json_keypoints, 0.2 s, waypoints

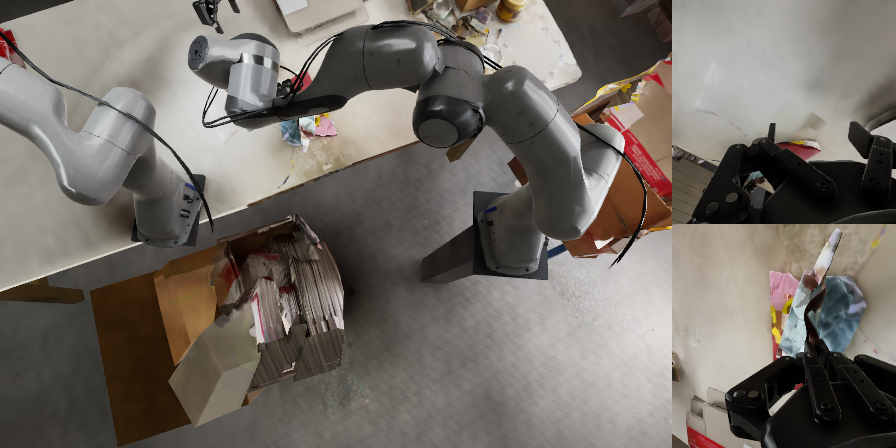R 246 162 102, 18 -41 -90, -41 80 -44, 9. L 457 339 151, -24 -24 -94, 91 -39 -13, 80. Camera -304 -10 1147, 22 1 -98, 8 -100 0
{"right": {"points": [224.9, 211.0, 209.8, 252.1, 150.4, 108.8, 240.1, 173.7, 95.8]}, "left": {"points": [485.4, 367.7, 264.5, 502.0, 319.7, 144.8, 411.3, 359.1, 158.1]}}

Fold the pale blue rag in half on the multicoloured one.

{"right": {"points": [234.1, 219.5, 192.2, 261.0, 162.6, 89.5, 252.8, 178.7, 80.5]}, "left": {"points": [491.2, 355.2, 268.3, 505.0, 302.0, 150.6, 415.4, 343.6, 163.4]}}
